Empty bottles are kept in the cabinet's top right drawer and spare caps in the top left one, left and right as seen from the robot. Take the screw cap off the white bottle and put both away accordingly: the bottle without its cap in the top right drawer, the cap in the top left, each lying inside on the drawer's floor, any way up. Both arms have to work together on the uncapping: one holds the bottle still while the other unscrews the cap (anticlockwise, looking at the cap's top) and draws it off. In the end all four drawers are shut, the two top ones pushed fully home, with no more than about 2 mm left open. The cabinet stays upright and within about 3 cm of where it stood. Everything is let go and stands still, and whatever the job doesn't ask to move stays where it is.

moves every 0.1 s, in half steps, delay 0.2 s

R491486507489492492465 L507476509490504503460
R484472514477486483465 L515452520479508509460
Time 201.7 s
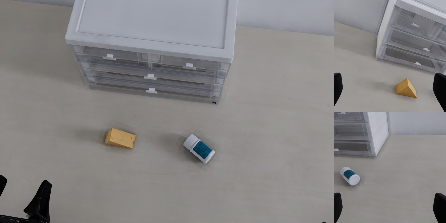C569 R556683258488532594599511509099 L428677279524522595593468484099

R476462528473480478480 L522434537473510512467
R475460536472478474500 L525432549472510514486
R482474527481482480500 L520456538479508509495
R482494529477482483500 L524472543479508509500
R476512532469480484500 L532482554476508514500
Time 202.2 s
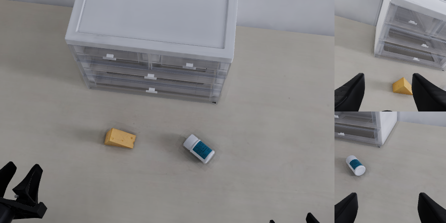C569 R552678262483550585598501519065 L432667285526538588595471484050

R471518538465478485500 L542484567474508516500
R469520541467478484500 L545486572474506516500
R476516532476484487500 L535492558482504513500
R475520534478484487500 L537498557484504512500
R471524538476480485500 L541502561484504512500
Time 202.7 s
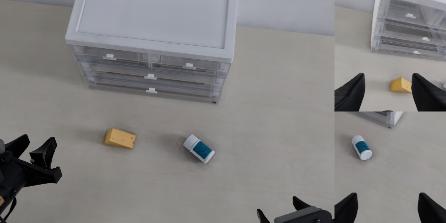C569 R546682268479569569595497532065 L439664297526556579596479483050

R475520534480482487500 L536500553487502510500
R471524538480478487500 L538502557490502512500
R466530545476476487500 L543508562488500512500
R469526541480478491500 L538504553492500511500
R462528544480478491500 L536506555494500511500
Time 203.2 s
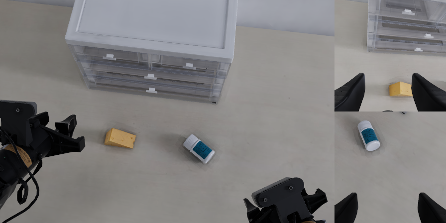C569 R541689276478583551588495547065 L448667310522567571598486483050

R457534551480474491500 L539510561494498511500
R460532548483476492500 L536508555495498509500
R459534550485474494500 L536508553497498508500
R455536551485472494500 L534508556497498510500
R453538553487472496500 L534508556497496510500
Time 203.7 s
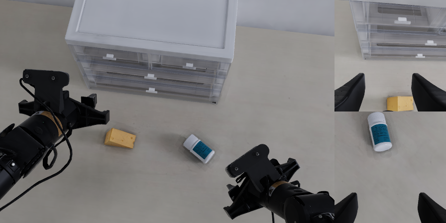C569 R534696285476590537580497559065 L455670321517571568598492484050

R467526537492482497500 L523506537499496506500
R472522530494484499500 L518504530501496506500
R474520528494484499500 L516502528
R474520528496484501500 L516500530
R475516526496486501500 L514500526501498504500
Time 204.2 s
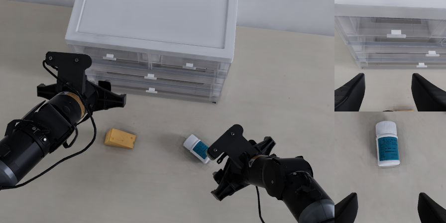C569 R527702293474593527571499570065 L460672329512573567599497485050

R479514521496488501500 L511500521
R482510517498490500500 L510500517501496504500
R484510514498492500500 L508498515
R486508514498492500500 L508498515
R486508514498492500500 L508498515
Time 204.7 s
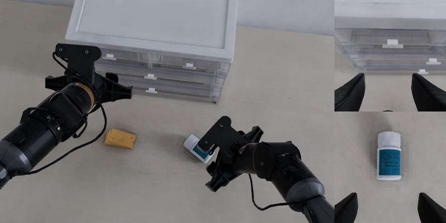C569 R524705297473593524566500575065 L462674333510573567599499486050

R486508514498492500500 L508498515502498502500
R487506510498494500500 L506496511
R491504505 L505496505
R492500501 L503494504
R494500501 L503496504
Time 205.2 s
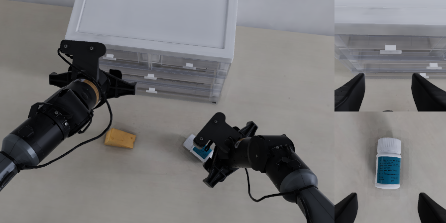C569 R523707299472593522563501577065 L463674335509573568599500487050

R494500503 L503496504
R494500503 L503496504
R496500501 L502496502
hold
hold
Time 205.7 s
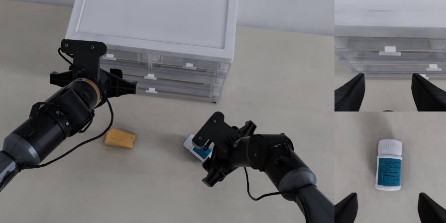C569 R522707299472593522563501578065 L463674335509573568599500487050

hold
hold
R488520512500506500500 L502510516
R481536521498508500500 L506518527
R479542523500510502500 L507520531
R483538523502510502500 L507518533
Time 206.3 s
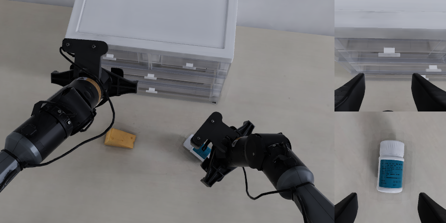C569 R520709300472594520563502578065 L464675337508573568599501487050

R487530520504508501500 L503514532
R490526518504506501500 L502510528
R492520515 L501508524
R494516515 L503504520
R496514513 L501504518
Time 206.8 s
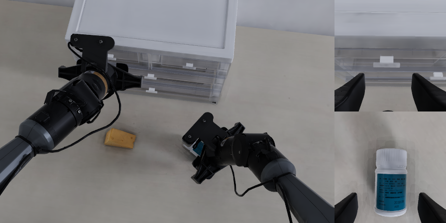C569 R518717302472594521566503575065 L465680341508574567599501487050

R496514513 L501504518
R496514513 L500506516
R496512513 L500506516
R497506510 L500502512
R499502508 L499498510
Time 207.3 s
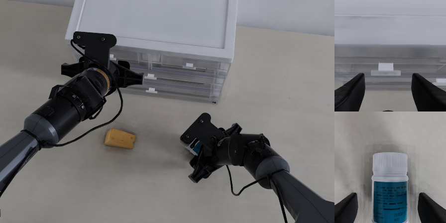C569 R517721303472594521566503575065 L466682344508574567599501487050

R499498508 L499494506
R499498508 L499494506
R501498506 L499496506
R501498506 L499494506
R501498504 L499496504
hold
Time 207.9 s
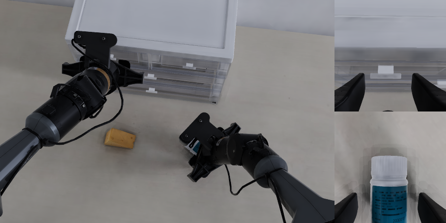C569 R516721304472593522567502575065 L466682345508573568599501487050

hold
hold
hold
R502500500500500498460 L500500500498500502465
R502500500500500498460 L500500500498500502465
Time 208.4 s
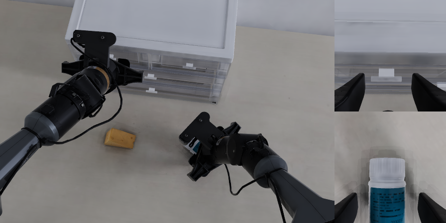C569 R516721305472593523567502574065 L466682345509573568599500487050

R502500500500500500470 L500500500498500502480
R502500500500498500486 L500500498500500500488
R500500500500498500489 L502500500500500500488
R500500498500498500490 L502500498498500500487
R500500498500500500490 L500500498
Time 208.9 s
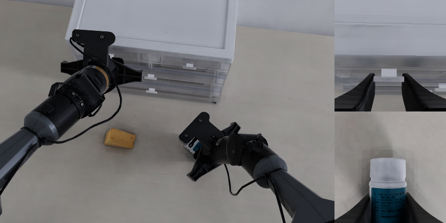C569 R516721304472593523567502574031 L465681345508573568599500487028

R505472493504498497490 L499500490
R508442487507496495490 L497500480
R508446487505496495490 L497500482
R511454476517492492490 L495502464
R513464464527486488490 L492502447
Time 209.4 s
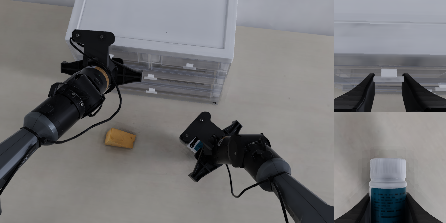C569 R517714304473593526565498576031 L465681344508573568599500487028

R516460457536482487490 L490500431
R515454464543480490490 L489500425
R513450466546480493490 L489500423
R513448466546478497490 L489498423
R511446464547478501490 L489498423
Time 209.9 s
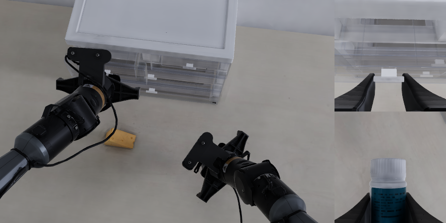C569 R520707295476587542554476581031 L463681333508573567599500487028

R511444464547478503490 L489498423
R511444462548478507490 L489496423
R510442460546476510490 L489496423
R510440458545476516490 L492494447
R508438454543476518490 L494494473
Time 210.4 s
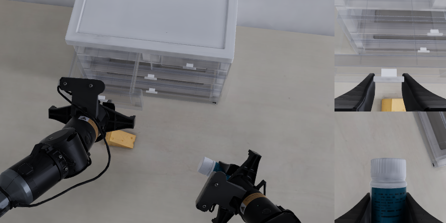C569 R523697286467570563542451576031 L461682317508574567599500488028

R506440455541480520490 L497494490
R506446459537486519490 L497494494
R505454465531488518490 L497494494
R504460473524492515490 L497494494
R503466477520492511490 L497494496
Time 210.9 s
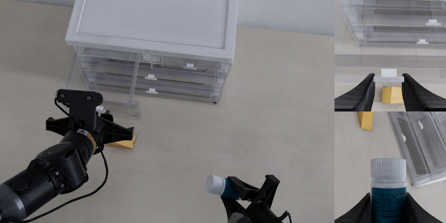C569 R526686277451547574539436566031 L461682314508574567599500488028

R501472482516494510490 L498494498
R502478484514496510490 L498494500
R502480484511498508490 L498494502
R502482486511498508490 L498494502
R502482488511498506490 L498494502
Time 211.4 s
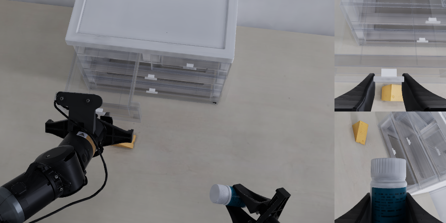C569 R526682273446536576539431560031 L461682313508574567599500488028

R502482488509496507490 L498494502
R501486492507498505490 L500496502
R497492494503498506490 L500496502
R498494498 L500496502
R500494500 L500496502
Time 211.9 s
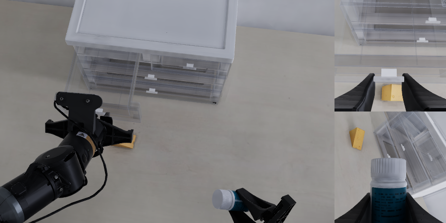C569 R527680271444531577540428558031 L461682313508574567599500488028

R500494500
R500496500
hold
hold
hold
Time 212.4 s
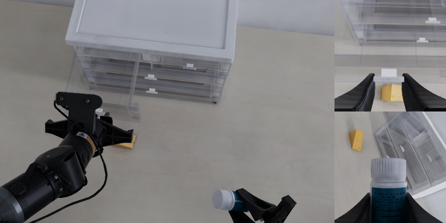C569 R527679271444530577541429557031 L461681313508574567599500488028

hold
hold
L502494484502500500527
L501490467502500500527
L510490444500498500517
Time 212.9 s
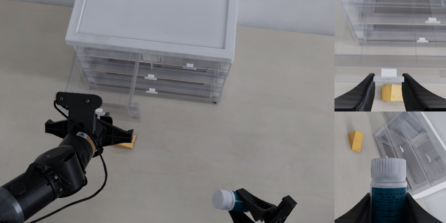C569 R527679271444529577541429557031 L461680313509572568599500487036

L517506425492496501500
L515518423488494502500
L534518445488494504500
L553518462488492502500
L567514474488492502500
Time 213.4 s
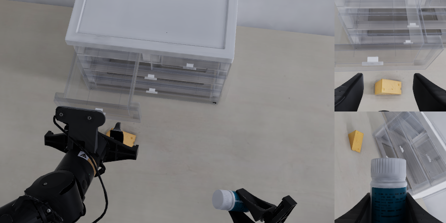C569 R527679271444529577541429557031 L467671303511568572599501484053

L574518481488494502500
L576522483486494504500
L576524483486494504500
L576526493486492504500
L578528505488492504500
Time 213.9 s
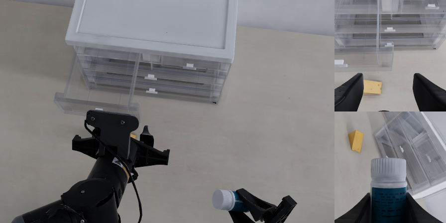C569 R527679271444529577541429557031 L482666301512568572599500484053

L572530510488494504500
L561536528489496506500
L553542545487496508500
L546546554487498508500
L539550563487496508500
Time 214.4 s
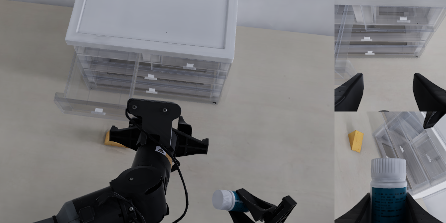C569 R527679271444529577541429557031 L497662307512568572599499485053

L538552565489496506500
L537552563489496506500
L533564564488498504500
L530574566486498504500
L524574551486498504500
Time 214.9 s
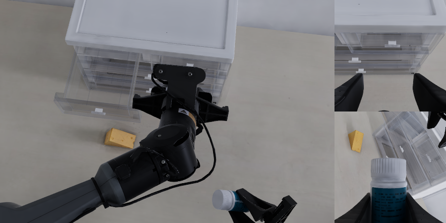C569 R527679271444529577541429557031 L505664324509569572599501486053

L522582541488498502500
L519586534488500502500
L518586530490500499500
L514582528490500499500
L513574522490498499500
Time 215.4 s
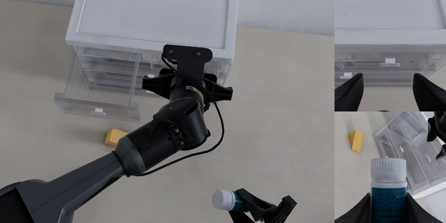C569 R527679271444529577541429557031 L507671332508570571599503487053

L511566519490498499500
L510562513490498499500
L509560509490500499500
L509560509490500499500
L509558509490500499500
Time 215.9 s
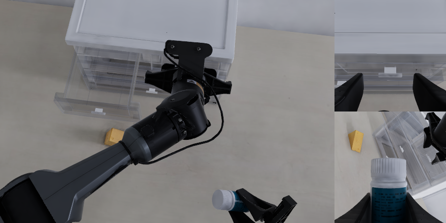C569 R527679271444529577541429557031 L508675337507570571599503487053

L510560511490498499500
L509560509490498499500
L510556503488498500500
L508554499488500500500
L506552497490500499500
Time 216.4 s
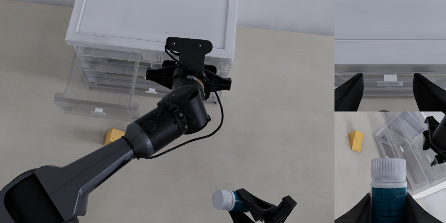C569 R527679271444529577541429557031 L508676340508569571599503487053

L503552495490498499500
L503552495490498499500
L503552495490498499500
L503546495490498499500
L501536496492498499500
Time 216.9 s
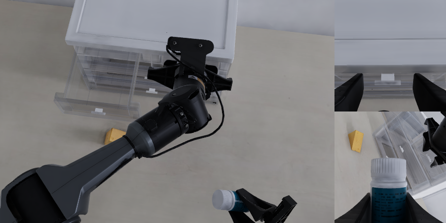C569 R527679271444529577541429557031 L509679340508571570599503486053

L501518496
L502504498
hold
hold
L500498500500500500461
